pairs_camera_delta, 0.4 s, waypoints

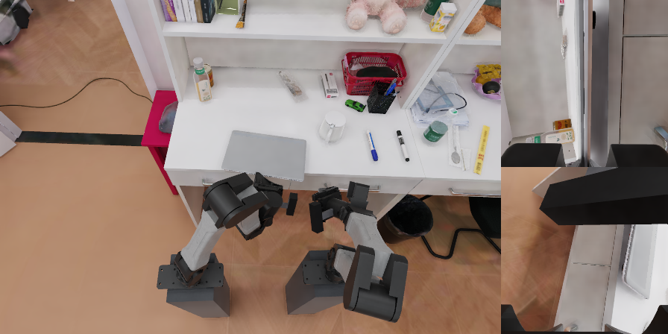R 253 101 1015, -50 -15 85, -15 -95 -26, 46. L 24 31 1043, 14 -70 70, -5 70 71, 8. Camera 959, 0 -51 -86

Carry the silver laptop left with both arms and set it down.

R: position x=-4 y=+15 z=+15 rotation rx=-0.8 ry=-0.9 rz=-0.4 grip=+1 | L: position x=+4 y=+19 z=+29 rotation rx=-2.8 ry=+0.5 rz=+1.8 grip=-8
